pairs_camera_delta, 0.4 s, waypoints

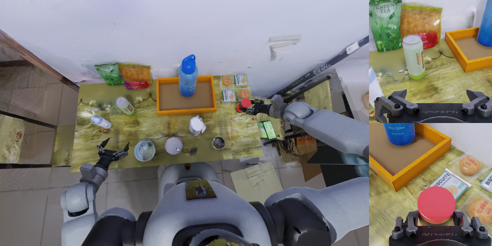R 352 -106 908, -47 -23 85, 68 -71 18, 57. L -330 85 767, 14 -62 77, 98 20 -2, 102. Camera 957, 1 -26 -97

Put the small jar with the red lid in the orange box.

R: position x=-153 y=-47 z=-20 rotation rx=+0.0 ry=+0.7 rz=+3.9 grip=-27
